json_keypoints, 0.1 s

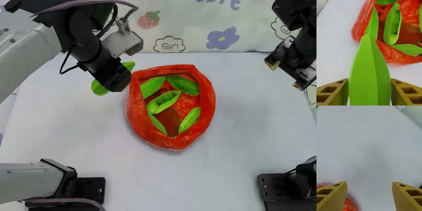R 250 -259 192, 15 -23 -96, -80 -60 2, 55. L 248 171 195, 22 -24 -94, -75 -66 -1, 47. Camera -68 85 644, 46 -3 -89, -2 -100 3
{"right": {"points": [231.9, -231.9, 307.1, 280.4, -236.5, 191.1, 220.3, -282.2, 192.4]}, "left": {"points": [221.3, 200.2, 308.5, 222.9, 149.1, 194.9, 272.9, 193.2, 195.3]}}

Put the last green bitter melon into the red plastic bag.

{"right": {"points": [231.9, -231.9, 307.1, 280.1, -236.9, 191.2, 220.6, -282.0, 192.4]}, "left": {"points": [223.8, 194.2, 286.9, 225.6, 149.9, 172.0, 266.7, 188.1, 171.6]}}
